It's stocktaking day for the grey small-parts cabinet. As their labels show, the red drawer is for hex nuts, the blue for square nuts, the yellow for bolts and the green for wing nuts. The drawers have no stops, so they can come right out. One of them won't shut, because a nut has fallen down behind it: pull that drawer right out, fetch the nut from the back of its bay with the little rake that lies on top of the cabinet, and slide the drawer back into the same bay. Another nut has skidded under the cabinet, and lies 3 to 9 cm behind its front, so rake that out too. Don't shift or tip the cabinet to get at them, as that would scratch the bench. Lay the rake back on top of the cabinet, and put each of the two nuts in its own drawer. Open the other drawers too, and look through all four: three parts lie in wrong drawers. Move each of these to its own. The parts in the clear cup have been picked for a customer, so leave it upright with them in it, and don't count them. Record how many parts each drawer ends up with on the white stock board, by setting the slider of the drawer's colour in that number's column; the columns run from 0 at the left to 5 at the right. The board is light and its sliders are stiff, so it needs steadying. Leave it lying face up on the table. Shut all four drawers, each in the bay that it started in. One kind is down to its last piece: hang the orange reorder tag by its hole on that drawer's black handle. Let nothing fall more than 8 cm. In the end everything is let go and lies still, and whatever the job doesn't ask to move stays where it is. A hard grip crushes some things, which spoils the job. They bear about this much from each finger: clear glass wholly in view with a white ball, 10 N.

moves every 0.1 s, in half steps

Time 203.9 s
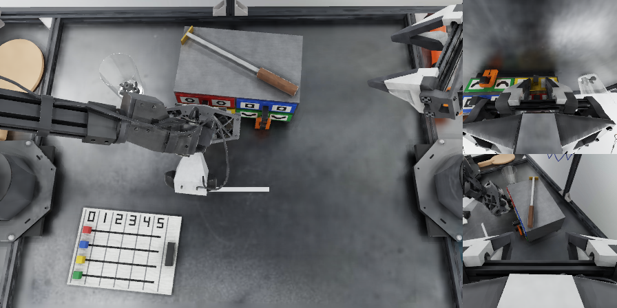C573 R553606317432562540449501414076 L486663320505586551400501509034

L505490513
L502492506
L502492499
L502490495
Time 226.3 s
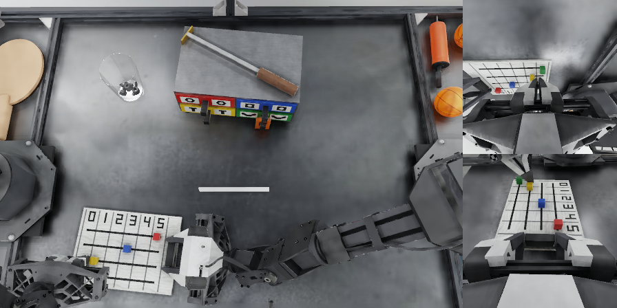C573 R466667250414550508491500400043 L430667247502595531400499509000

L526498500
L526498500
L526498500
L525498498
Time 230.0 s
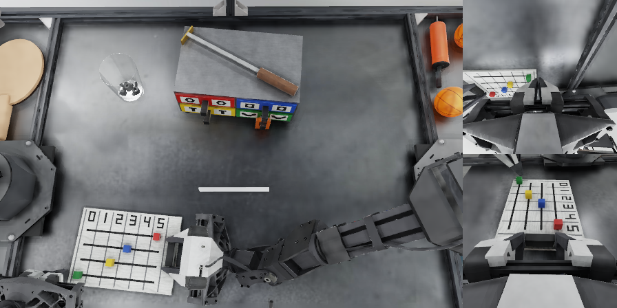C573 R466667250414550508491500400043 L421666241503595531400500510000

L536500498
L527500502
L524500501
L524500501
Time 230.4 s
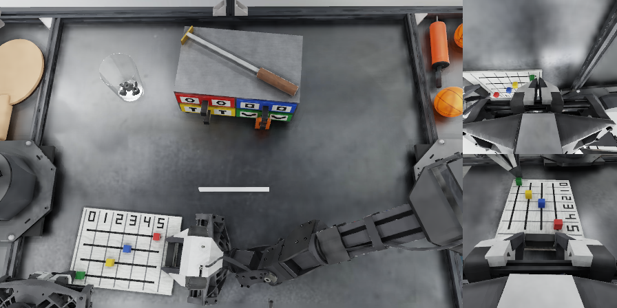C573 R466667250414550508491500400043 L424667241502595531400499509000

L529498501
L527498502
L527498502
L526498500
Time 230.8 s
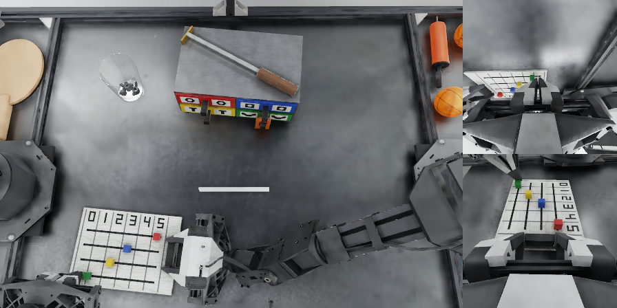C573 R466667250414550508491500400043 L427667240502595531400499509000

L522498502
L516498502
L513498501
L510498502
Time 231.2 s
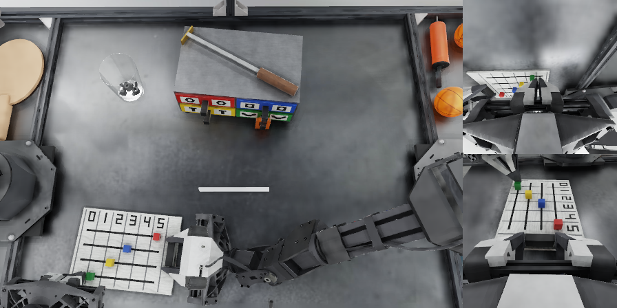C573 R466667250414550508491500400043 L429667240502595531400499509000

L510498502
L510498502
L510498504
L509498501
L505500502
hold
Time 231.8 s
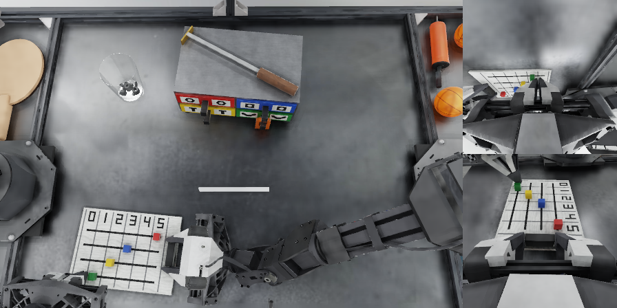C573 R466667250414550508491500400043 L430666240503595531400500509000

hold
hold
hold
R500502500500500500530 L492496501
R500500500500500500530 L486492502
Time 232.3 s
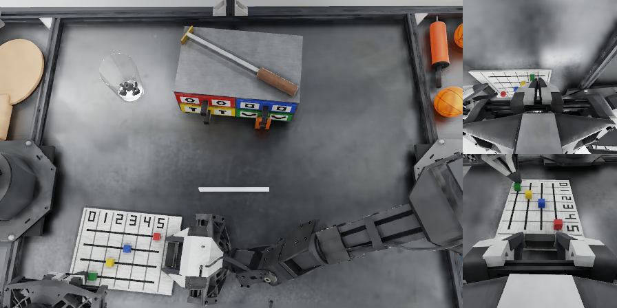C573 R466667250414550508491500400046 L430666240503595531400500509000

R500500500500500500526 L482466503
R498500496500500500507 L476444504
R506476493 L473434503511504500516
R513456495 L473432498520508496516
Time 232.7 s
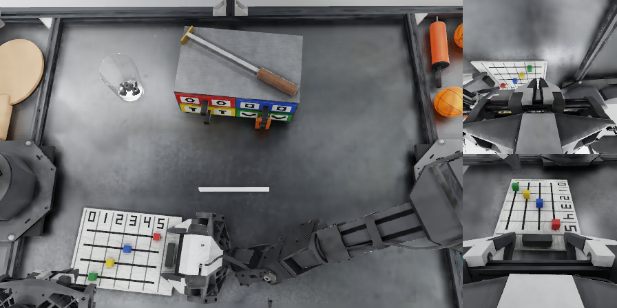C573 R466667251414551508491501400072 L428659242503594533400500509004

R522432495 L472432496528512495534
R527416491 L472430496533514495524
R545412483 L474432500534512494534
R561414481 L476434499534512494524
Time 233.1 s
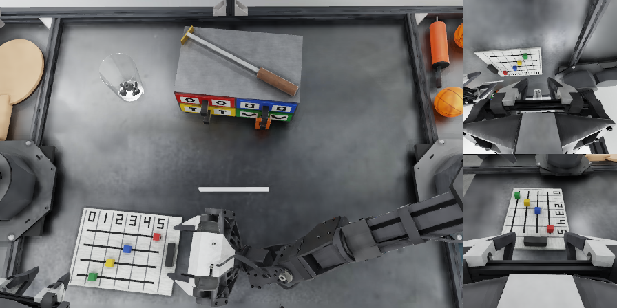C573 R471657251415551509490501400072 L424647242508586550401500516047

R555430481 L480458500524508496512
R540444486 L488480498512504497500
R527464493 L494494496
R521470493 L497498497
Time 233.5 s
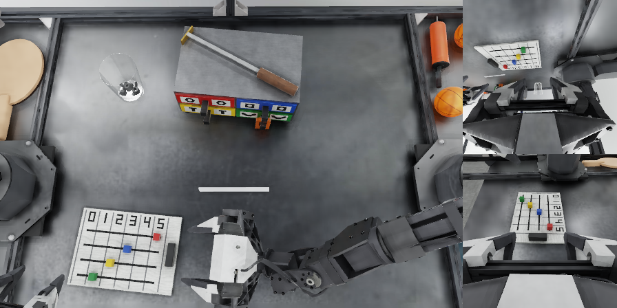C573 R479648250414551509490501400072 L423642242512581558402500519060

R517474493 L495498498
R516476491 L494498496
R514476492 L494498496
R514476492 L497500497
